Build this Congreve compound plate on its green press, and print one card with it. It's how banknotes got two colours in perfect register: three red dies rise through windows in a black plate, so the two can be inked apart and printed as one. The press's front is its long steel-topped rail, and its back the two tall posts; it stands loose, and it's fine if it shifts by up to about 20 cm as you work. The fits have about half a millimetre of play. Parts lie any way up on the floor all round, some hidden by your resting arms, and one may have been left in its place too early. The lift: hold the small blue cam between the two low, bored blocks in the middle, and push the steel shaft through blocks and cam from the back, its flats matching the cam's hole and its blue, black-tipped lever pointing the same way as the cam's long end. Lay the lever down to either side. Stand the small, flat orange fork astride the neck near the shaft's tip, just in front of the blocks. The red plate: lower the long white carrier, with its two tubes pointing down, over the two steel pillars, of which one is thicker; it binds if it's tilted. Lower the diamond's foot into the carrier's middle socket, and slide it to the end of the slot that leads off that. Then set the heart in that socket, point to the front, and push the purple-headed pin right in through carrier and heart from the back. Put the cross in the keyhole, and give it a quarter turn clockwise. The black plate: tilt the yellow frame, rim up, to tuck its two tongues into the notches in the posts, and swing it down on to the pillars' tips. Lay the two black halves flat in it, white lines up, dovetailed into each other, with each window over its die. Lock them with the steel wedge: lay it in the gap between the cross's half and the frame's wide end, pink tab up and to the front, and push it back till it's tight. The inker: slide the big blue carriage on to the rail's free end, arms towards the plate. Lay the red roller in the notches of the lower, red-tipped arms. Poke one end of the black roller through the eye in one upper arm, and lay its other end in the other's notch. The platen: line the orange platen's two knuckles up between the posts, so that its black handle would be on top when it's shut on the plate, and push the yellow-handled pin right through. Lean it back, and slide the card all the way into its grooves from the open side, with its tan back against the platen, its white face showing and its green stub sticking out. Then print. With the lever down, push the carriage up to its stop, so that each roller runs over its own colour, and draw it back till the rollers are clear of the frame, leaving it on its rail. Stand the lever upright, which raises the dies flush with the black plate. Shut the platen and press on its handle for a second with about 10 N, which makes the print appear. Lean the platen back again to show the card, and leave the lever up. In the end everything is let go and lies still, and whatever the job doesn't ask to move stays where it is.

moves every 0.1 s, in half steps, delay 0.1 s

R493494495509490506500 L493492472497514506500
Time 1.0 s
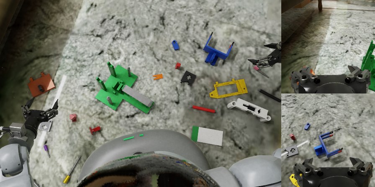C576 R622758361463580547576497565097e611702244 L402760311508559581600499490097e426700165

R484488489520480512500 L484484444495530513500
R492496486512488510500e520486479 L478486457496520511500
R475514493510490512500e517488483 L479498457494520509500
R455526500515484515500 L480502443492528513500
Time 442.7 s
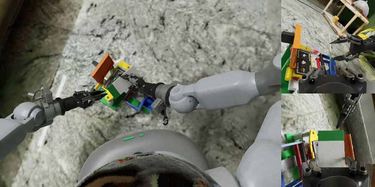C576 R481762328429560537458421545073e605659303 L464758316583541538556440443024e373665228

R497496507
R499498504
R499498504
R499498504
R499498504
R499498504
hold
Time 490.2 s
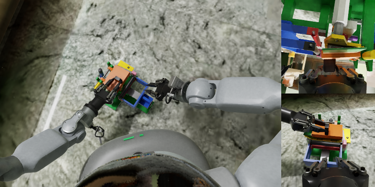C576 R504769324439575527541500591022e622659288 L477774335555525580417515553031e389690230

L500516498509498516500e514520480
L498510500502498509500e508514479
L496504501
L496504501
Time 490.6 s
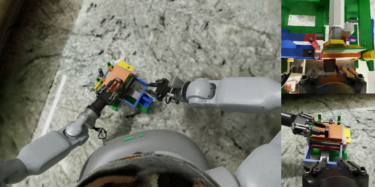C576 R504769324439575527541500591022e622659288 L477776335553525581416505553031e391693228

L496504501
L496504499
L496504499
L496504501
L496504501
L496504499
L496504499
L496504501
L496504501
L496504499
L498506500502500502500
L500506500503500507500
L500508500505498507500
L502506500505498507500e509514483
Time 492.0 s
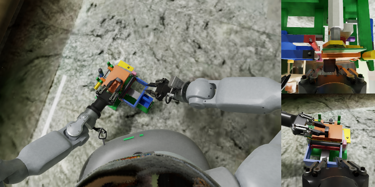C576 R504769324439575527541500591022e622659288 L477776335552525581416502554031e391693228

L500508500e510514479
L498508500
L498508500
L498510500
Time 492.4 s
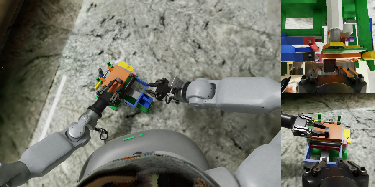C576 R504769324439575527541500591022e622659288 L477777335551525582415499553031e393695226

L498510500
L498510500e507510483
L498510500e507510483
L498510500
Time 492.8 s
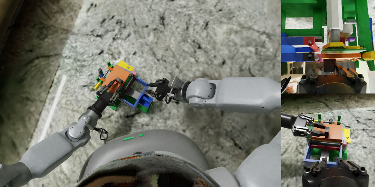C576 R504769324439575527541500591022e622659288 L478777335551524582415499553031e393696225

L498510500
L498510500
L498510500
L498510500
L498510500
L498510500
L498510500
L498510500
L498510500
L498510500
L498510500
L498510500
L498510500
L498510500
L498510500
L498510500
L498510500
L496498501490500490500
L493486503482500476500
L491478502481502470500
